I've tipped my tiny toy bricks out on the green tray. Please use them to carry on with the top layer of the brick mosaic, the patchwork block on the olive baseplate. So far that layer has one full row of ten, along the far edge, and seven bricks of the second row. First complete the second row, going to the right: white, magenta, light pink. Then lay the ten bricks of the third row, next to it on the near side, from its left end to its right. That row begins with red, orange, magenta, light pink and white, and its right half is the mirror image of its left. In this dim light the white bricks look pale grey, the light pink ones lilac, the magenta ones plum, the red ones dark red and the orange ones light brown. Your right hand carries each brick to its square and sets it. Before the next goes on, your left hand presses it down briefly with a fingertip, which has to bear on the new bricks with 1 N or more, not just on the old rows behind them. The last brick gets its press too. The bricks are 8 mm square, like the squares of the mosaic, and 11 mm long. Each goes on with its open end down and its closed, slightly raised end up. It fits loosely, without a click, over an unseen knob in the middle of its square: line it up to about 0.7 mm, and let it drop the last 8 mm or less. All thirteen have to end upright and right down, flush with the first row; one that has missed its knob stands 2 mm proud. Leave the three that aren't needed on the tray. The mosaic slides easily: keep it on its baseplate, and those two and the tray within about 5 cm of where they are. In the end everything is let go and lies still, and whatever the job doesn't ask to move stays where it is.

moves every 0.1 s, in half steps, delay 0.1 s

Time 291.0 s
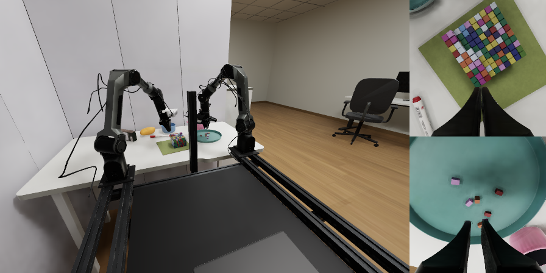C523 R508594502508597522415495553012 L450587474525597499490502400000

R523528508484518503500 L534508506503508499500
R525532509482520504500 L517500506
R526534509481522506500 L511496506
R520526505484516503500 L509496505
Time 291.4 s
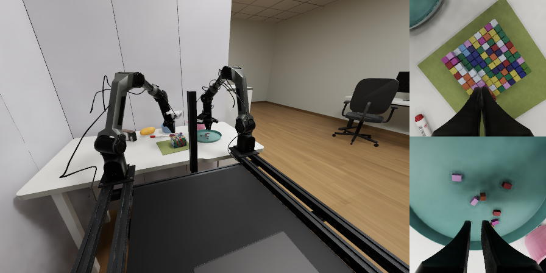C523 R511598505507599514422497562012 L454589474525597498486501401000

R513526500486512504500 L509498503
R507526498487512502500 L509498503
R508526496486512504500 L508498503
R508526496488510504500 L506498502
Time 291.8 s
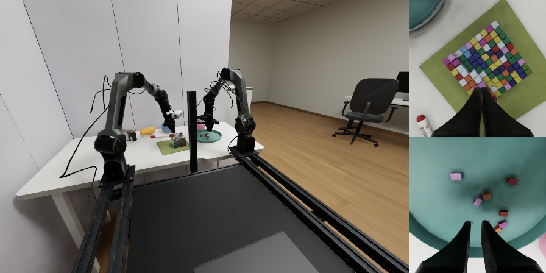C523 R513600506505600508426498568012 L455589475525597498486502401000

R508524496488510504500
R507524498489510502500
R504522499489508502500
R503516497493552502500
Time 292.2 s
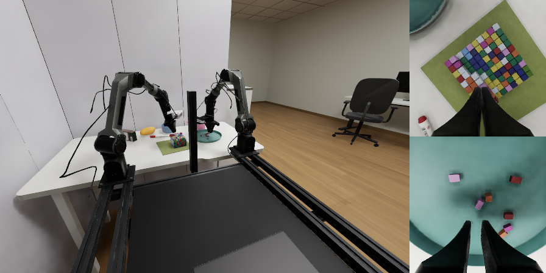C523 R514604507502600502431500572011 L455588475526597498485502401000

R504510495494596500500
R503508492496584501500
R503508492496550499500
R505508493496518499500
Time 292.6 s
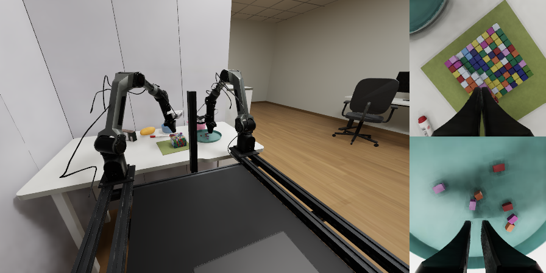C523 R513604507501600500460500592011 L455588475526597498485502401000

R505508493496508499500
R505508493496504499500
R505508493
R505508493
R503506492
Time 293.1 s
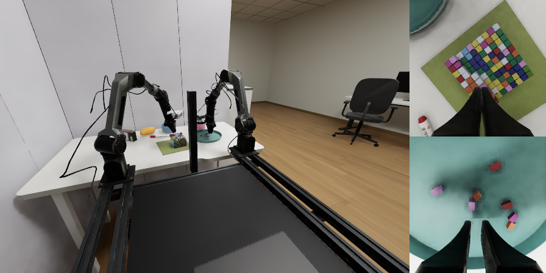C523 R513605507501600500466500594011 L456588475526597498485502401000

R502504494
R501502496
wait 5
R497502497500500500507 L515504501
R493502495500500500507 L527508503
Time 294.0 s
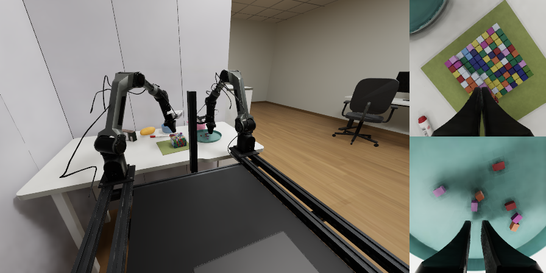C523 R514605506502600499467502594013 L456588475526597499485502401000

R491502495 L533510503
R492502497 L523508502
R487502493500500500500 L512506502
R482504491 L504504501
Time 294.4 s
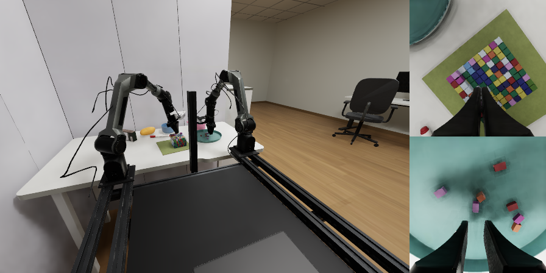C523 R514606506502600498468502595018 L460590475526597498484503401000

R483504494 L501504503
R489504496
R494506500 L500504500
R495506502 L500504500
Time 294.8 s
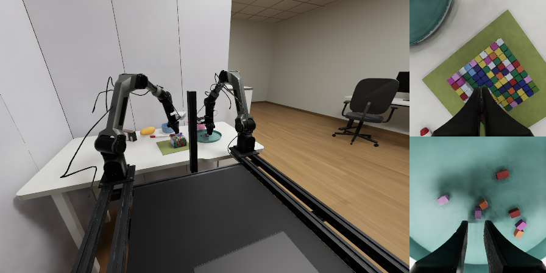C523 R512606504503600498468503595018 L460590475526597498484503401000

R493508502 L500504500
R492508504 L501506498
R492510504 L501508498
R492510504 L501512498
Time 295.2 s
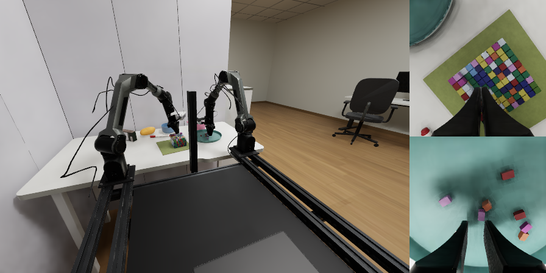C523 R513608503503600496468505595018 L461591476526597499484503401000

R492510506 L499514497
R491508507 L499510496
R492508506 L498508495
R492506506 L498506493
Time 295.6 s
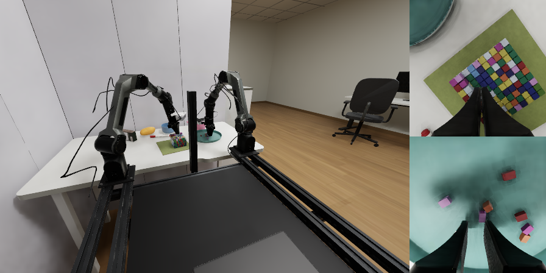C523 R513608503503600496468505595018 L461591476526597500485504401000

R494506506 L498506493
R492506506 L498506493
R492506506 L498506493
R494506504 L498506495
R494506504 L498504495
R495506502 L498504495
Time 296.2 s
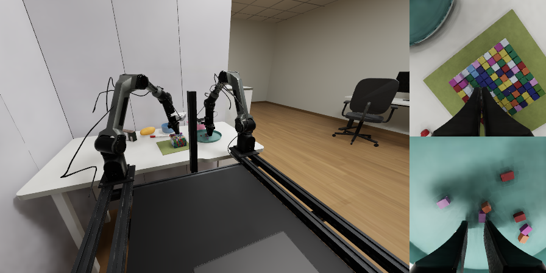C523 R512608504503600497468504595018 L461592476526597500485504401000

R495506502 L498504495
R495506502 L499504497
R495506502 L499504497
R497506503 L499504497
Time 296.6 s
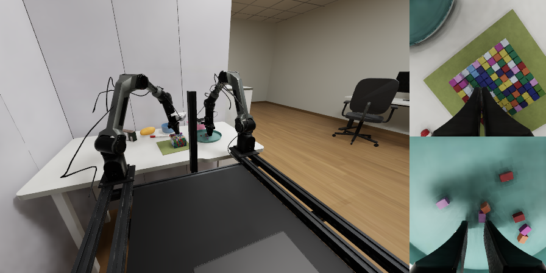C523 R512608504503600497468504595018 L461592476526597500485504401000

R497506501
R497506501
R497506501
R497506501
R497506501
R497506501 L499482497
R497506501 L499462497
R497490503 L472454490499494502500
R497474501 L446446485502490501500
R497468501 L438444491506488500500
R497468497502488501500 L424452494506484500500
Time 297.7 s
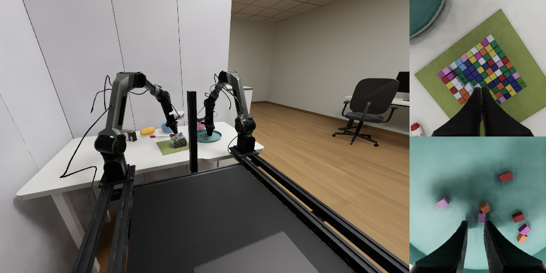C523 R512608504503600497468503595018 L457588472526597497489500401000

R496470492504476501500 L419458490504484501500
R494474492504470501500 L423464490504484501500
R498480487504466501500 L421466489504484501500
R499484485502464501500 L417468490506482502500
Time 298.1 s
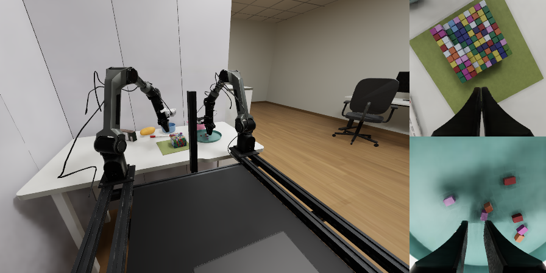C523 R512606503502600498459503591018 L445585469526597498499498400000

R498486487504466501500 L422470492506482502500
R498486489504464501500 L419470490506480502500
R497488490504462501500 L415472489506478502500
R496488492503464503500 L420472491506480502500
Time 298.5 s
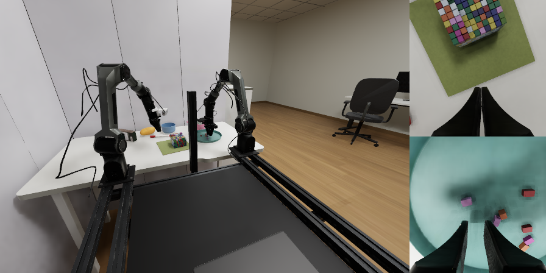C523 R513606499503600497444505583018 L433583465526597499512496401000

R496490492503464503500 L419474490506480502500
R496492492504464501500 L419476490508480503500
R494492492504466501500 L423476490506480502500
R495490496504476501500 L444478497508486503500
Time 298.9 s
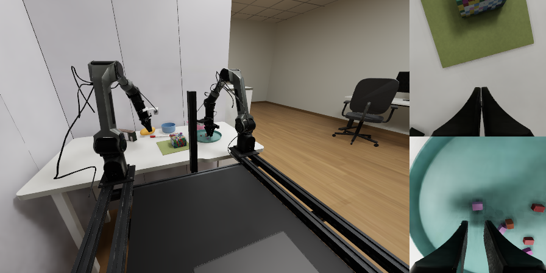C523 R513607496504600496430505571018 L420582461526597502525495403000

R495488502505486504500 L451478500508488503500
R495486507505492504500 L456478499508490503500
R495486507506494502500 L458478500508490503500
R497486508504496501500 L461480501508492503500
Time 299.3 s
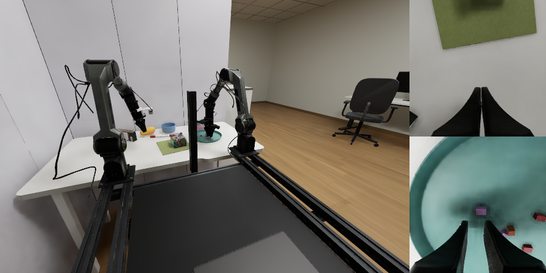C523 R513607496503600496425505566018 L413582459526596504533495406000

R497486508 L467480503508494503500
R498488506 L471480505507496505500
R498492506 L471480505507496505500
R499496504 L471480505507496505500
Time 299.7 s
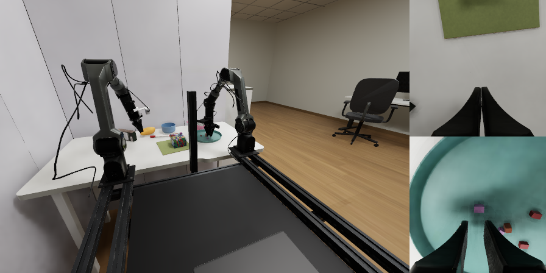C523 R512606496503600498424504565018 L410582458526596505537495407000

R499498504 L471480503508494503500
R499498504 L475480504508496503500
L481480506507498505500
L487480508507500505500
